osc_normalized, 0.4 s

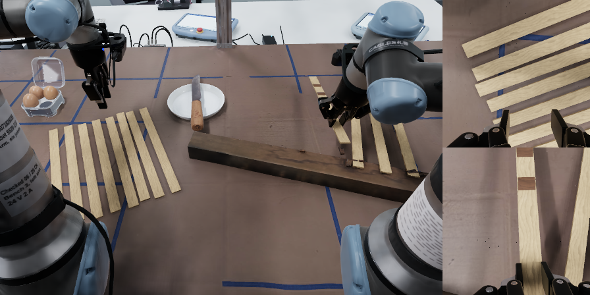R 435 -281 93, 30 2 -96, -1 -100 -2, 23. L 509 328 117, -2 2 -100, -100 -7 2, 45. Camera -149 -14 601, 70 3 -71, 2 -100 -3

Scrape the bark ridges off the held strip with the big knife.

[0.289, 0.054, 0.067, 0.046, -0.031, 0.734, 1.00, 0.107, -0.344, 0.048, 0.014, 0.001, 0.577, -0.05]
